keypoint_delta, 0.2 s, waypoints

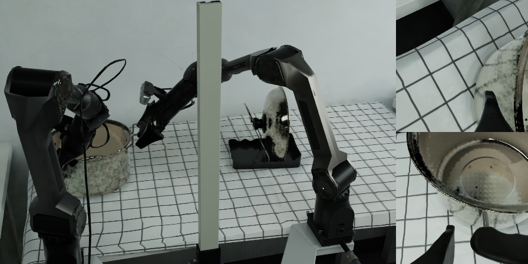R -153 659 1190, -70 71 -7, -8 2 100, 100. L -330 678 1087, -43 83 37, 37 -21 90, 39. Camera 793, 0 48 88, 100 0 0

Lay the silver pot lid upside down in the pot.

R501490500497498495496497504 L500500500501502501500503491
